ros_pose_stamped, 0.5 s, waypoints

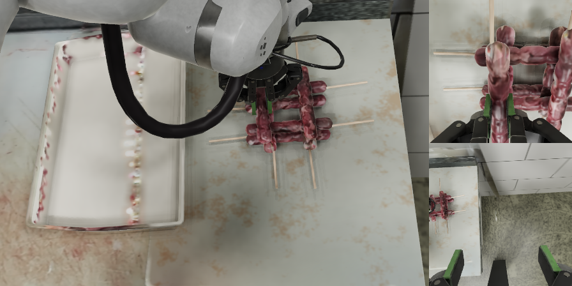R 350 -315 551, 48 1 -88, 0 -100 -1, 91. L 500 50 81, -3 2 -100, 10 -99 -2, 20. Camera -8 5 856, 48 14 -86, 6 -99 -12
right_pose: {position: {x: 0.3496, y: -0.3154, z: 0.5505}, orientation: {x: -0.969, y: 0.002, z: -0.248, w: 0.004}}
right_gripper: {position: 0.0906}
left_pose: {position: {x: 0.4996, y: 0.0502, z: 0.0808}, orientation: {x: -0.999, y: -0.051, z: 0.016, w: 0.011}}
left_gripper: {position: 0.0199}

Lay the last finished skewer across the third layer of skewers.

right_gripper: {position: 0.0907}
left_pose: {position: {x: 0.5107, y: 0.0432, z: 0.0772}, orientation: {x: -0.999, y: -0.040, z: 0.002, w: 0.000}}
left_gripper: {position: 0.0000}
